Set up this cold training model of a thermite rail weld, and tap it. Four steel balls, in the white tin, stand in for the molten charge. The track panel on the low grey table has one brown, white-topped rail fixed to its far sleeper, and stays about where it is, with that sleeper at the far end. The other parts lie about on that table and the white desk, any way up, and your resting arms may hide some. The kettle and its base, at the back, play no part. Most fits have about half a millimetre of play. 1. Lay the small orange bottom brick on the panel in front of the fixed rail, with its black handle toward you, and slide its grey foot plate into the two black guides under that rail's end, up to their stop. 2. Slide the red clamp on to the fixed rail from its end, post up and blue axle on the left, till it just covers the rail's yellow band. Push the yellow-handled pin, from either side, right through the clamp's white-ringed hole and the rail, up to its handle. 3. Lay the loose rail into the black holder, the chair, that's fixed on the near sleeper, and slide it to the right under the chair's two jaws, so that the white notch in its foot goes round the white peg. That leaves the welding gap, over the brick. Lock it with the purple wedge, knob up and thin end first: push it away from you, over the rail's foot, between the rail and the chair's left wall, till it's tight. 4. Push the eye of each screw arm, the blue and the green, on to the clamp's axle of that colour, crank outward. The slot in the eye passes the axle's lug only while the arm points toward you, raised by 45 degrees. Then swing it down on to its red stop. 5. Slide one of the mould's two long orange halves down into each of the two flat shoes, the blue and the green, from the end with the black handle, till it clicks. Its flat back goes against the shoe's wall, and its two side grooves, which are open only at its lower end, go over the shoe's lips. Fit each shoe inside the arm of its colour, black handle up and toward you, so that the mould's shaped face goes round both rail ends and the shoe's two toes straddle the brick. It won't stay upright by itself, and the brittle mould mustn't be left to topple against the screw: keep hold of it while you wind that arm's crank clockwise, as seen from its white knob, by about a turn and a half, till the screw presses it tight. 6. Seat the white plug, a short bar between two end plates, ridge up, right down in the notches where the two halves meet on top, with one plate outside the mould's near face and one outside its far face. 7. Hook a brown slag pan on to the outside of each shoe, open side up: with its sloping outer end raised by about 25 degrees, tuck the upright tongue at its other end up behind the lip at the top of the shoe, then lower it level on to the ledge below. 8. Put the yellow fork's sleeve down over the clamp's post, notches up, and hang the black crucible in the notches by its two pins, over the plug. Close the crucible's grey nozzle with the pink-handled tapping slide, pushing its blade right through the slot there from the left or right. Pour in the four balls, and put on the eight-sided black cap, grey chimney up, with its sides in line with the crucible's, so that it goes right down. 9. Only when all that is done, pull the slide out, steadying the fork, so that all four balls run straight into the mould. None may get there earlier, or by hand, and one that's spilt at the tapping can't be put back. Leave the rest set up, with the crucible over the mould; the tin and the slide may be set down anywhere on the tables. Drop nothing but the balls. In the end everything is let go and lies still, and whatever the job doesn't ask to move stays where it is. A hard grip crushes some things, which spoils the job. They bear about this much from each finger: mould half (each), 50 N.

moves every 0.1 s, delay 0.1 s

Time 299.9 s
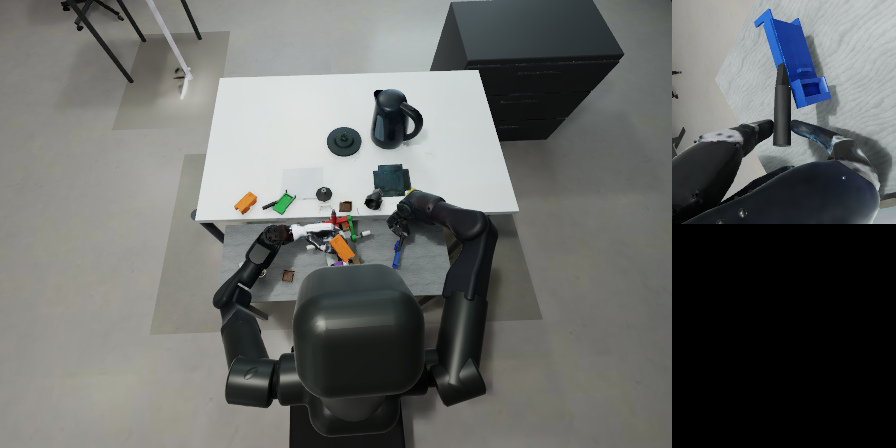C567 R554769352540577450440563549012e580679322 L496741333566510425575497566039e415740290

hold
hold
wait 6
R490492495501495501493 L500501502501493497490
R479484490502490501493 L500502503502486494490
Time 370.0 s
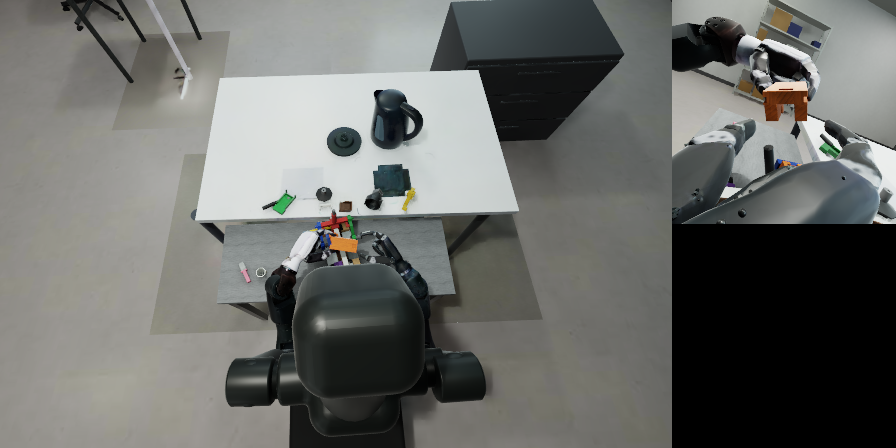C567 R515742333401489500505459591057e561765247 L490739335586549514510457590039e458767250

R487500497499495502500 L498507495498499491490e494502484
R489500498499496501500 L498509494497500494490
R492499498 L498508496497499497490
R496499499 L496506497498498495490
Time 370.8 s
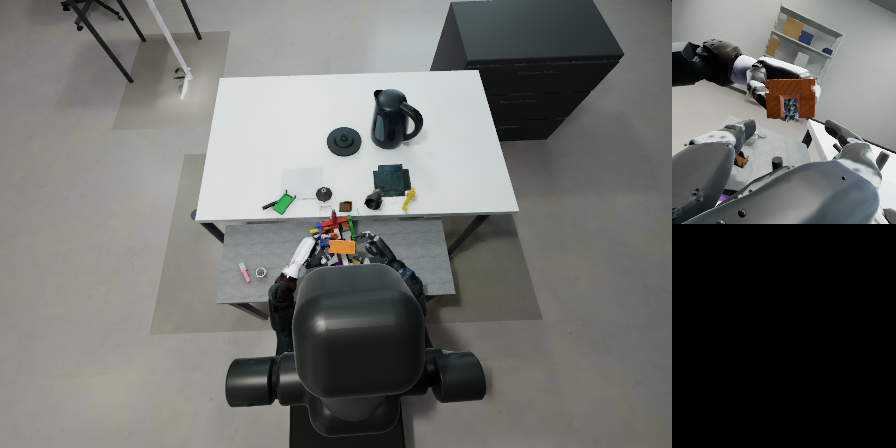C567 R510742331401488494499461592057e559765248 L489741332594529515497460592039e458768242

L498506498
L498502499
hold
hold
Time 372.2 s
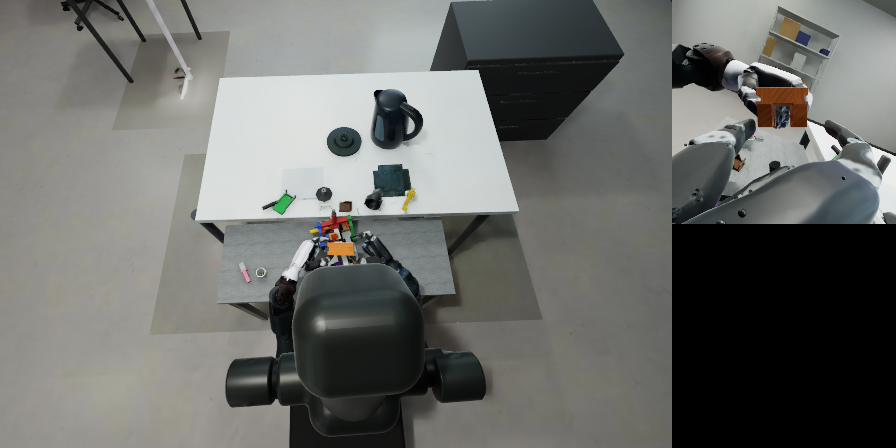C567 R507742331401487495501460592057e555765248 L489743332595527516495463593039e458768239

R492497500
R494497500
R494498500
R494499500
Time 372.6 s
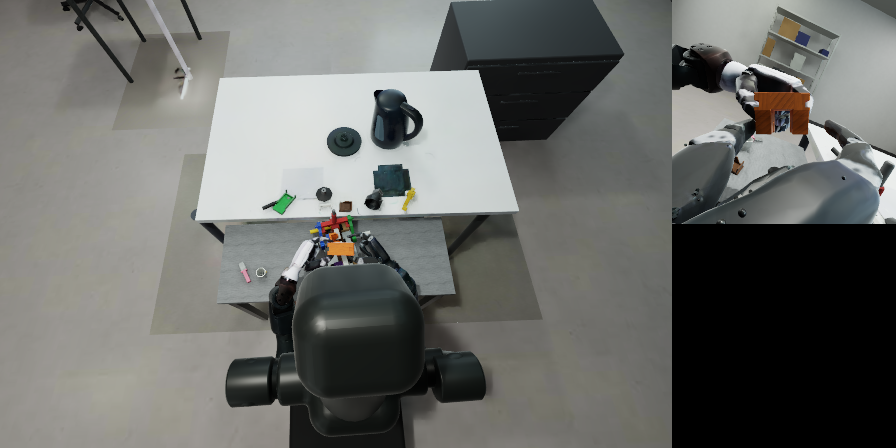C567 R505741331401487496501460592057e553765248 L489743332595527516495463593039e458768239

R495499500e504500499
R498499500e506500499
R500500499500500500460
R503500500500501500460
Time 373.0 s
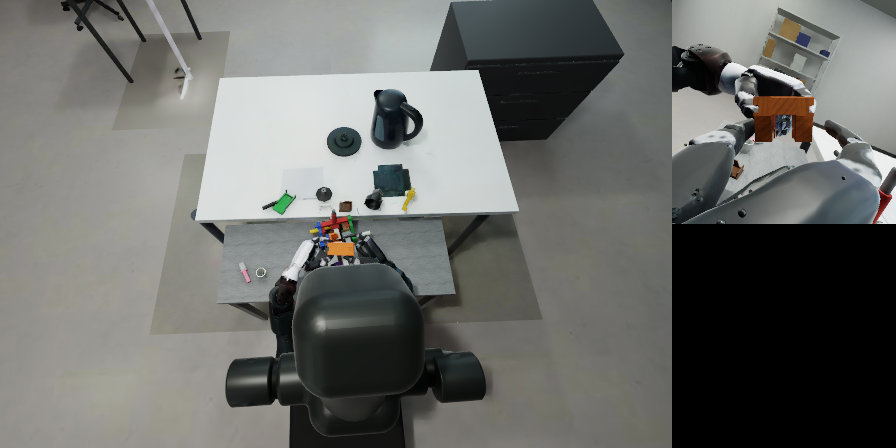C567 R502741331401486495501460592057e553765248 L489743332595527516495463593039e458768239

R502500500500501500461
R503500500500501500467
R503499501500501500467
R503500501500501500467
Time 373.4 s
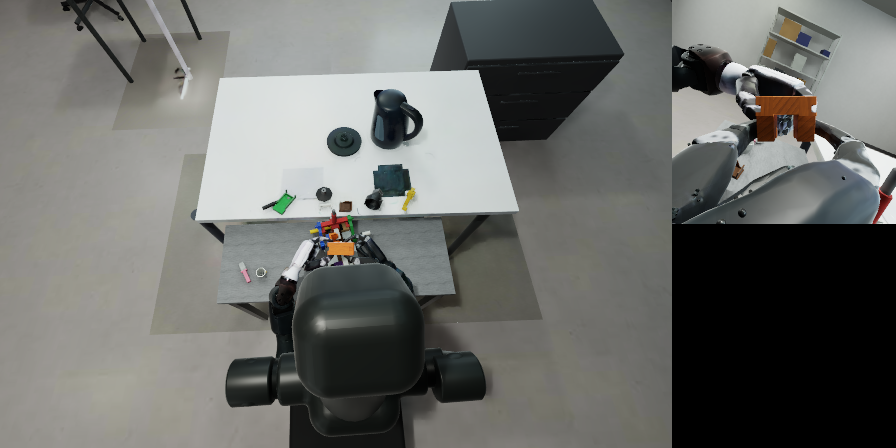C567 R502741331401487495501460592038e553765248 L489743332595527516495462593039e458768239

R502500501
R502500501
R502500501e506500500
R502500501e506500500
R502501501
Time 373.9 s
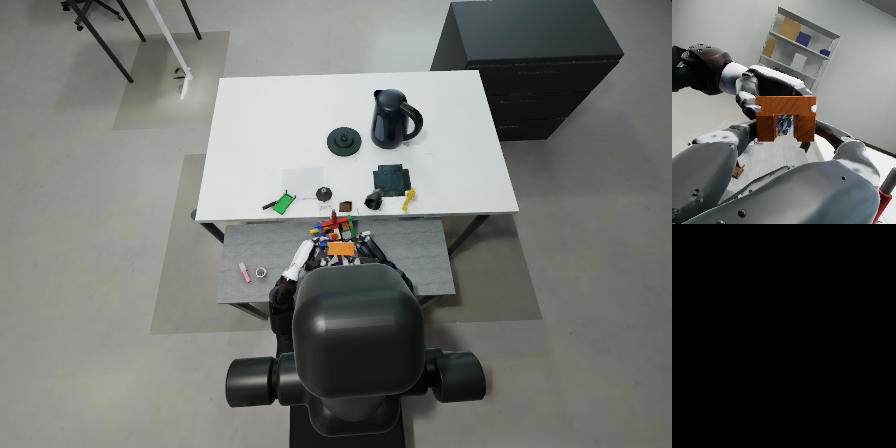C567 R502741331401487495501460592038e554765248 L489743332595527516495462593039e458768239

hold
hold
L500500500500500500530
L500500500500500500530
L500501500500500500520
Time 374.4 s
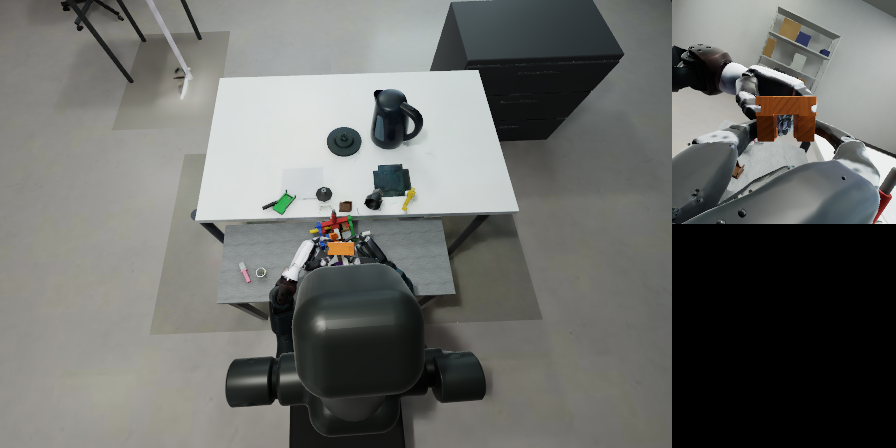C567 R503741331401487497502460592038e555765248 L489743332595527516495462593047e458768239

R495501496 L500501500500500500505e495500499
R494500496 L497499499e491501500
R496499497 L494499498
R497500498 L490498498
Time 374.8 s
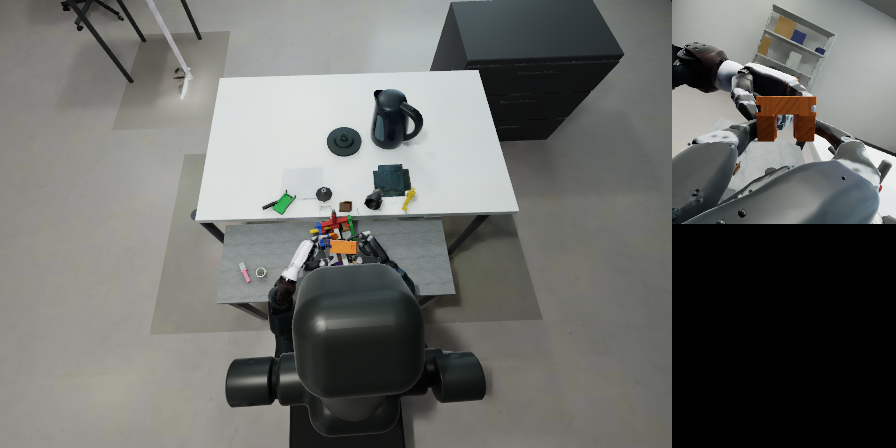C567 R504741332401487498503460592038e555765248 L488743332595527516495462592057e457768239

R498500499 L488497498
L491498499
L492499499
L493498499
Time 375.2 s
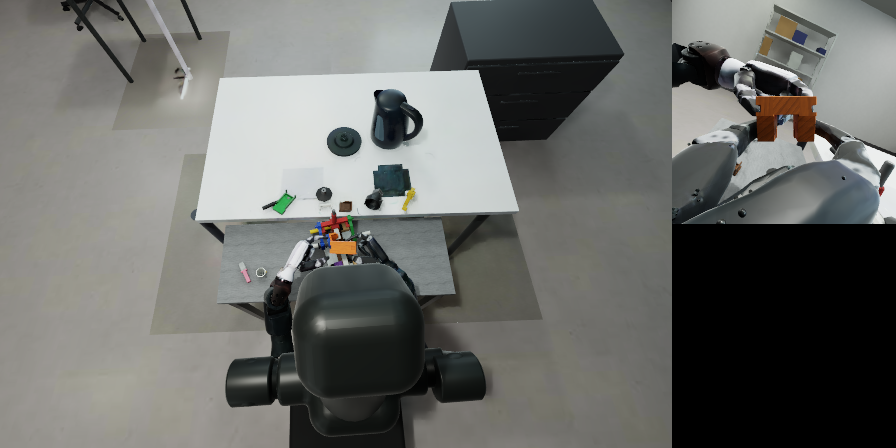C567 R504741331401487497503460592038e555765248 L485742331595527516495462592057e454768239

L491498499
L492498499
L492497499
L493498499
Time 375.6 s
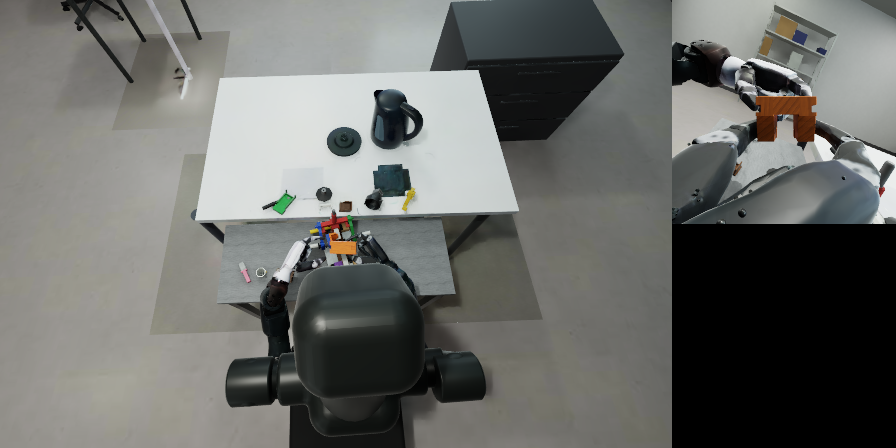C567 R504741331401487497503460592038e555765248 L482741330595527516495462592057e452768239

L495498500
L498499500
hold
hold
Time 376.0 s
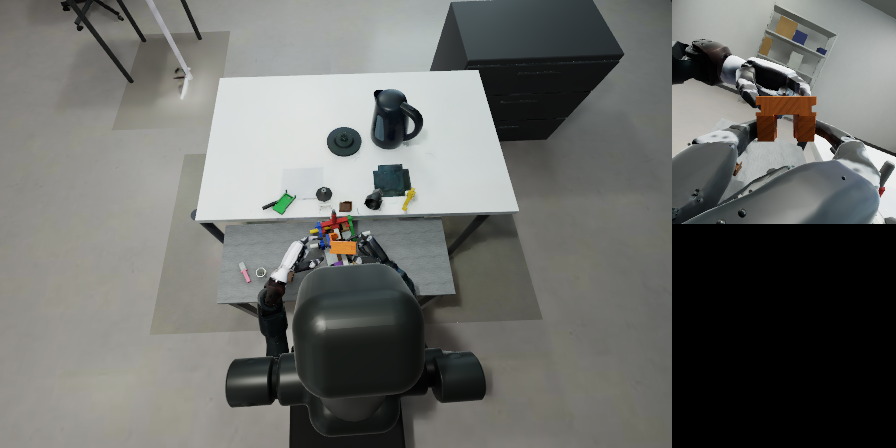C567 R504741331401487497503460592038e555765248 L480741330595527516495462593057e450768239

hold
L495503508499498503500
L489506516497496506500
L482507524496494508500
L478507528496493509500
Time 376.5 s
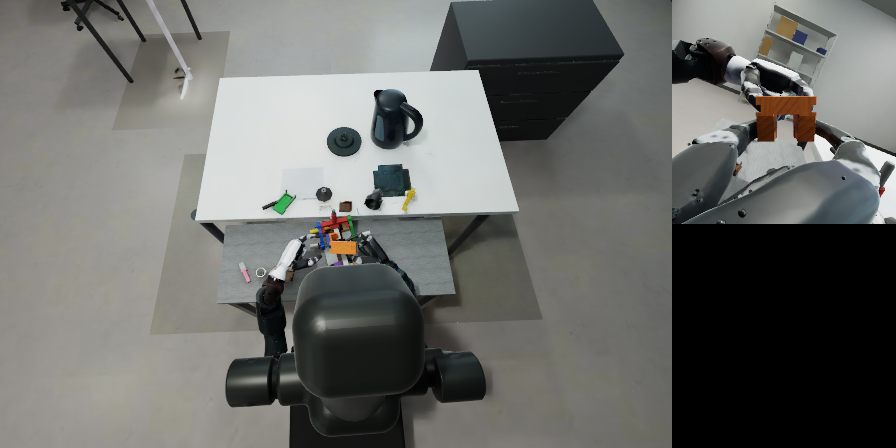C567 R504741331401487497503460592038e555765248 L477743333593532519493465593057e449768241

L480506524497494508500
L480506524496494507478e501497523
L477508526494493507478e505497524
L475507529494492506490
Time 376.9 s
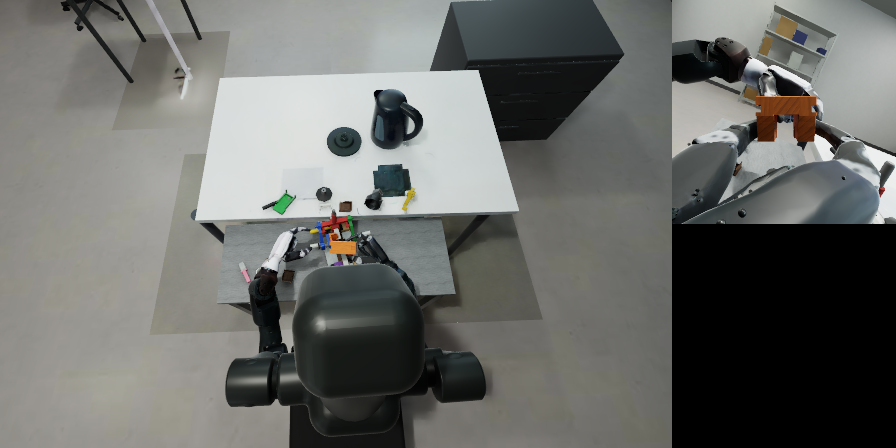C567 R504741331401487497502460592038e555765248 L468747342586545524489471595046e445767249

L477507528495493506500
L477511527494493506500e504495525
L475513526493492507500e508494525
L476510527493492506500
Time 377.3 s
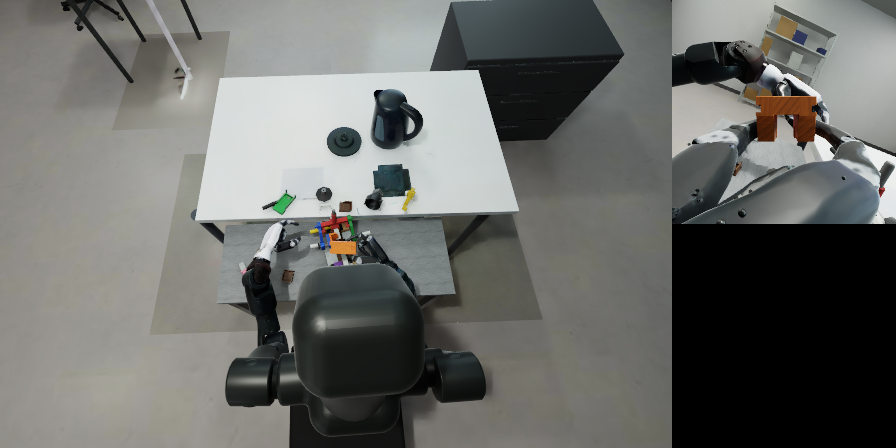C567 R504741331401487497502460592038e555765248 L457752352579555528480479596040e444766258

L480509527494494505500
L479510526493494506500e505491527
L475509526493493507500e507490529
L476504528494492506500
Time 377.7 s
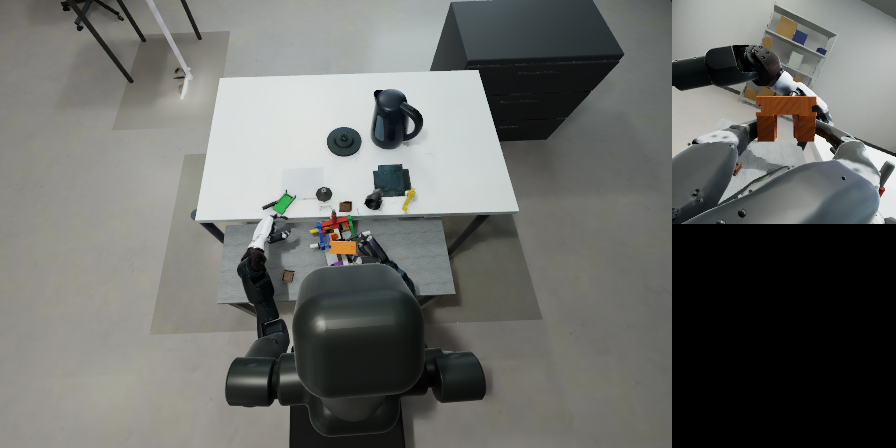C567 R504741331401487497502460592038e555765248 L449757359571564529474486595040e444763265

L481503526494494506500
L479502526494493506500
L474501527493492507500e506484532
L476500526494493506500e511482532
